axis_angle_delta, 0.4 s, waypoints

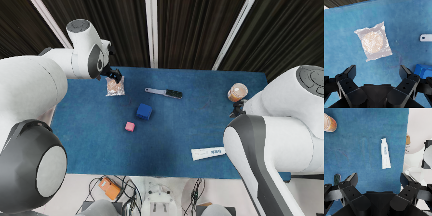R 335 -240 322, 1 0 -100, -100 -3 -1, 85. L 597 269 154, 1 -1 -100, -16 -99 0, 85. Camera 181 7 883, 36 0 -93, 4 -100 2

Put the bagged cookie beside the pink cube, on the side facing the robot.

left position: 5.0 0.9 -11.2; rotation: 0.01 0.04 1.00 18.8
